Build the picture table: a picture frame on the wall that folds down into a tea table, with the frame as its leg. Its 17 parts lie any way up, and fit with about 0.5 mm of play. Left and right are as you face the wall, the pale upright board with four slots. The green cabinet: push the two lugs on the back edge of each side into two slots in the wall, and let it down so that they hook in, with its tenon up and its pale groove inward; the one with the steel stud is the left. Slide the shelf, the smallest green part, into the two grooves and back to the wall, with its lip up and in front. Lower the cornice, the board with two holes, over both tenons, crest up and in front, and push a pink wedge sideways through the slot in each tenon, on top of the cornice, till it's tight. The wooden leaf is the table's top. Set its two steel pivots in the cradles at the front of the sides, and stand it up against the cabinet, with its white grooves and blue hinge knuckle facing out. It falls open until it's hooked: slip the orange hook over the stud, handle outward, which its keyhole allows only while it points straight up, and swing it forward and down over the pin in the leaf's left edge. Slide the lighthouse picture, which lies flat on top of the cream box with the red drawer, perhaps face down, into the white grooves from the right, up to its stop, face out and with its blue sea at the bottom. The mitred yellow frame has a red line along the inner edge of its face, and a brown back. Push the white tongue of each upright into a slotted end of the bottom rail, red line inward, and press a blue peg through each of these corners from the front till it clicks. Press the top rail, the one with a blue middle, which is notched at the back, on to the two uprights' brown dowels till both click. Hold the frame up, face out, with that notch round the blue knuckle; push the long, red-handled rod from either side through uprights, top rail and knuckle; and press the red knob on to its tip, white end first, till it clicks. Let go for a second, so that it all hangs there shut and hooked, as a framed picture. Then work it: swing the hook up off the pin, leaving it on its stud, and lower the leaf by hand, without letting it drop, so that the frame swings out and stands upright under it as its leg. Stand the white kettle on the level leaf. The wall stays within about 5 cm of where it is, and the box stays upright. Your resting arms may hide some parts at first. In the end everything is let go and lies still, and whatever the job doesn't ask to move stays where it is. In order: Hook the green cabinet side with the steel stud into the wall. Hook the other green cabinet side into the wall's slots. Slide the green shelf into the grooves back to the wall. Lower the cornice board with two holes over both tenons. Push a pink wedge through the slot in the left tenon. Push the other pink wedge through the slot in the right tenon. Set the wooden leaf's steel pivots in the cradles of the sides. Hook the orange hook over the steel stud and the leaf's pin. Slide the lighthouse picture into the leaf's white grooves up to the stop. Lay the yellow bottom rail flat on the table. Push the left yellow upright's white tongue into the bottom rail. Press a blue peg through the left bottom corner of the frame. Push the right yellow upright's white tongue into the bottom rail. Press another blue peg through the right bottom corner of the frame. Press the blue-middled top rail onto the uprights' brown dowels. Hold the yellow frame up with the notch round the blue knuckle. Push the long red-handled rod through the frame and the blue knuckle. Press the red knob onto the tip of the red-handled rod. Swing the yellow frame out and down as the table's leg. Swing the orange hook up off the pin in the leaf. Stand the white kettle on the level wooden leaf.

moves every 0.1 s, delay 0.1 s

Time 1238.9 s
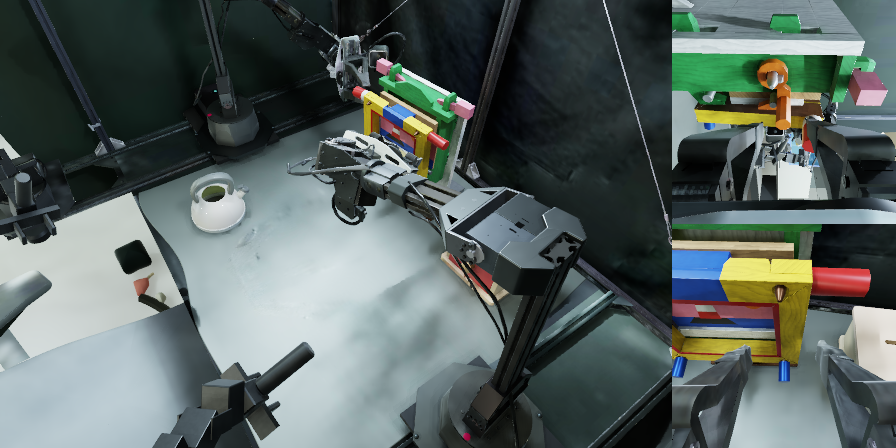C549 R533637414562553559569500428047 L514636462539500408499600499033

R520499510 L506500489
R518499508 L505500490
R518499507 L504500492
R519498507 L504500493
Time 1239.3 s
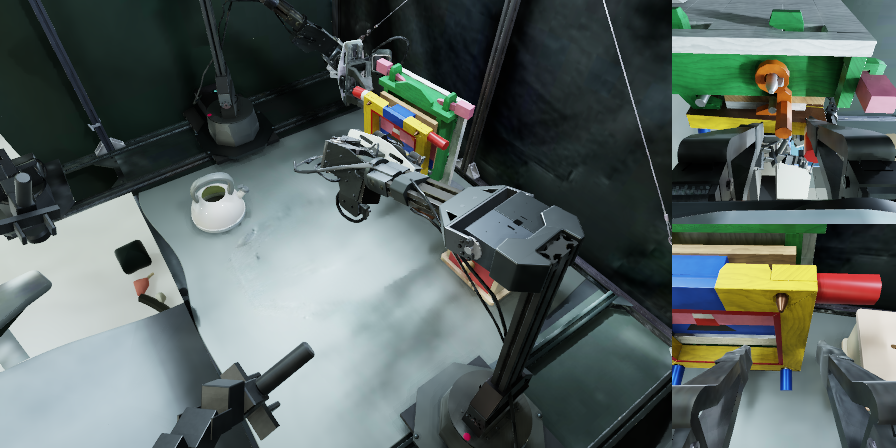C549 R534638415561553559569500428047 L516636458540500408498600499033

R519499508 L504500492
R519500508 L505500492
R517498507 L503500494
R516497505 L502500497
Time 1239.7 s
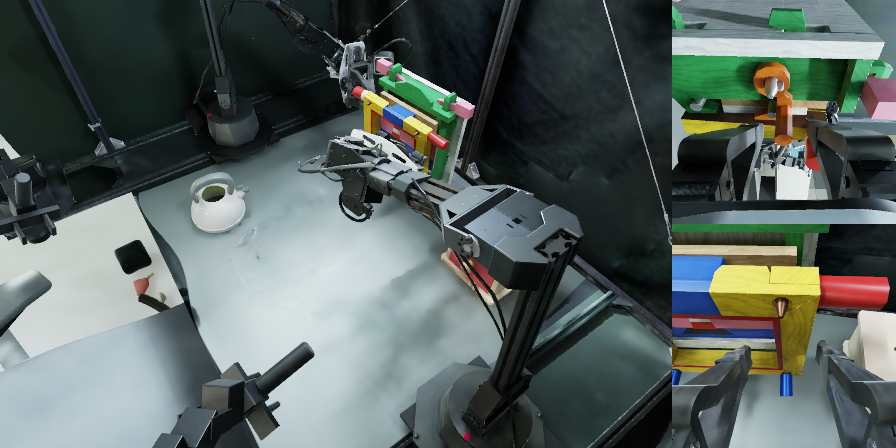C549 R536639417562553559569500428047 L517636456540500408498600499033

R515496504 L501499498
R514496504
R515496504
R515496504
R514496504
R514496504
R515496504
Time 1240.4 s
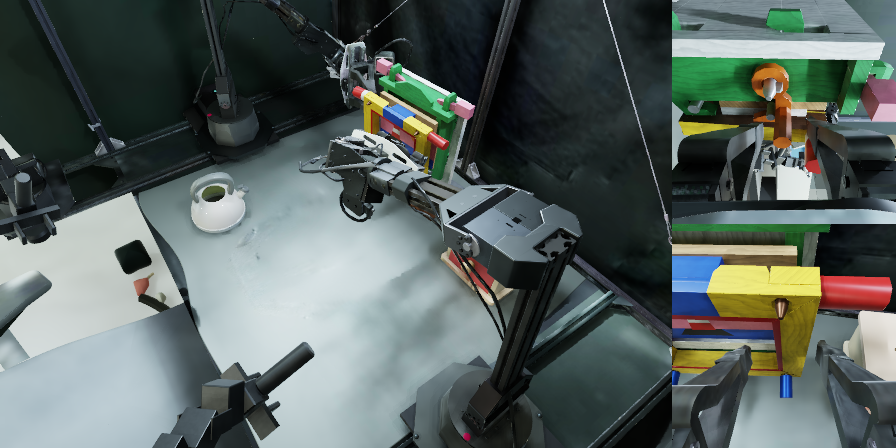C549 R536640417562553559569500428047 L517635456540500408499600499033

R514495504
R515495503
R515496504
R515494504
R514495504
R517495504
R521494505502502498500
R522493505502503498500
R522491505502503498500
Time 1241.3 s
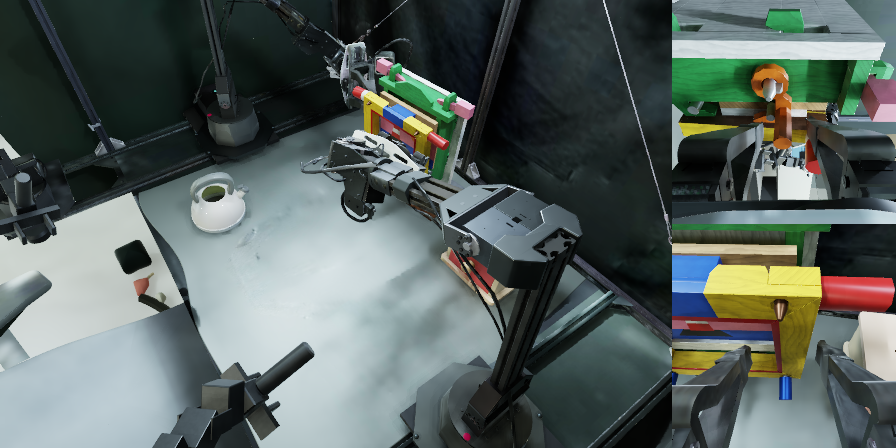C549 R537640417562552559569500428047 L517635455539500408499600499033

R522491504502503498500
R521491504502503498500
R519490503502503498500
R517491503502502499500
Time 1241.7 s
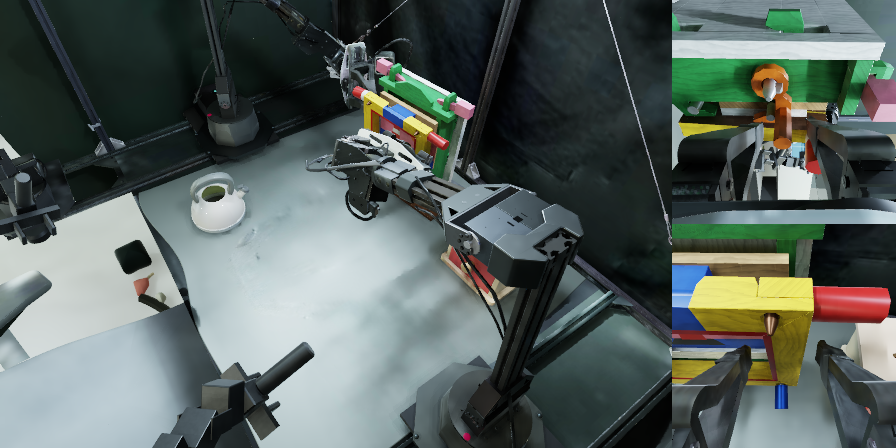C549 R539640418563552558568500426047 L517635455539500408499600500033

R515491503502502499500
R516491503502502498500
R516491502502502499500
R516491503502502499500
R515491502502502499500
R515491502502502498500
R516491502502502498500
R515491502502502498500
R515491502502502499500
R515491502502502499500
R515491502502502499500
R514490502502502499500
R515491502502502499500
R515491502502502499460 L500500500500500500477
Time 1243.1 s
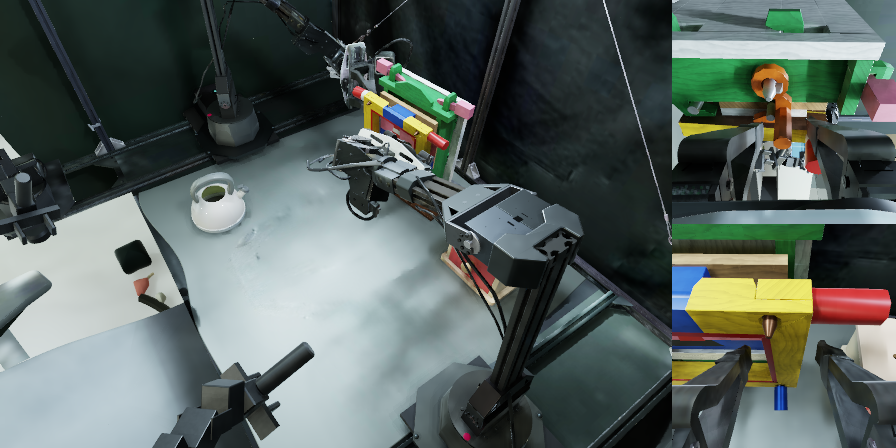C549 R539640418563552558568500427047 L517635455539500408499600500033

R514490503502502499460 L501501501499500501477
R514490503502502499467 L501501501499500501487
R515490503502502498475 L500500500
R514491503502502499475
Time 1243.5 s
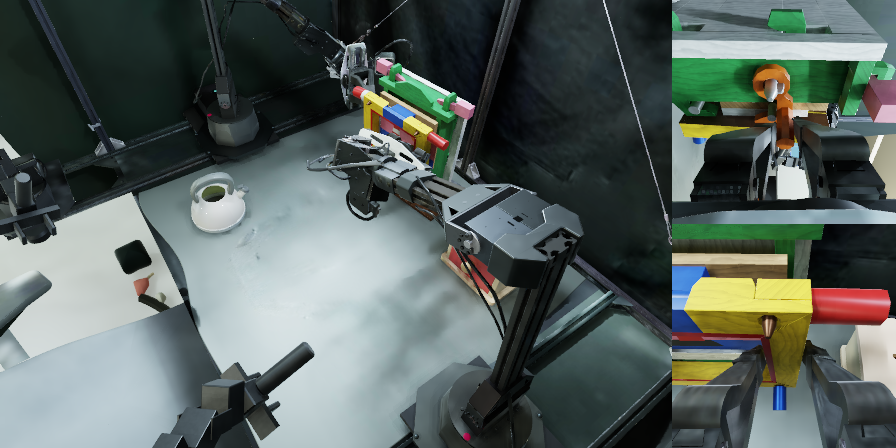C549 R539640418563552558568500426026 L517636455539500408499600499012

R514491503502502499475
R514491503502502498490
R515490503502502499490
R514490503502501498490
R514490503502502499490
R515490502503502499490
R514490503502502499490
R514491503502501498490
R514490503503502499490
R515490503503502499490
R514490503502502499490
R515490502502502499490
R515490503503502499490
R514490503502502499490
R515490502502502499490
R514490503503502499490
R514490503502502498490
R514490503502502498490
R509493502502501499490 L501498501496500505500
R506495501501501500490 L501496501491500510500
R505495501 L501497501492500508500
R506495502 L501497501490500509500
